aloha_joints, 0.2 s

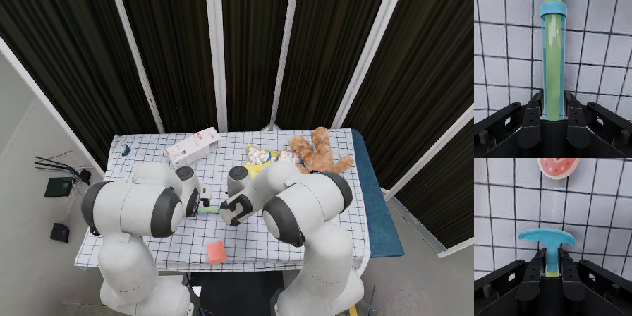R joints 21 18 8 -144 -7 161 79, 399 -14 32, -1 0 -100, -100 -1 1, 17. L joints -12 11 2 -155 -2 166 36, 397 181 34, 0 0 -100, -100 -2 0, 27. Camera -103 -13 1211, 56 0 -83, 0 -100 0
[-0.217, 0.196, 0.041, -2.702, -0.041, 2.895, 0.630, 0.32, 0.374, 0.308, 0.138, -2.505, -0.114, 2.806, 1.387, 0.20]

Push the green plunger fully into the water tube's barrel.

[-0.208, 0.221, 0.032, -2.697, -0.053, 2.916, 0.642, 0.00, 0.382, 0.324, 0.131, -2.500, -0.123, 2.821, 1.395, 0.00]
